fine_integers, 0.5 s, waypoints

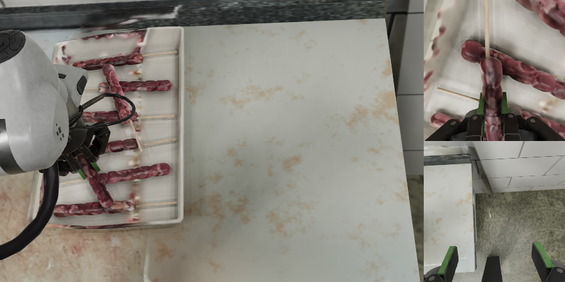R 350 -315 551, 48 1 -88, 0 -100 -1, 91. L 402 357 31, 0 0 -100, 56 -83 0, 20. Camera -8 5 856, 48 14 -86, 6 -99 -12
34959,-31539,55051,-30355,74,-7770,9072,40238,35666,3080,-29995,-9249,-26,1981

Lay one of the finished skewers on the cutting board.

34959,-31539,55052,-30355,73,-7770,9073,40504,34886,8407,-29841,-9947,98,41
